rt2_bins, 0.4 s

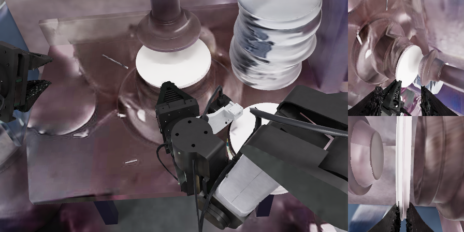R 361 88 137, 95 31 0, 0 -1 -100, 8. L 297 261 254, 72 -36 -59, 53 -25 81, 38. Camera -118 1 705, 59 10 -80, 6 -99 -8

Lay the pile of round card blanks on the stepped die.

0 129 128 128 128 128 128 255 128 128 128 128 128 128 153
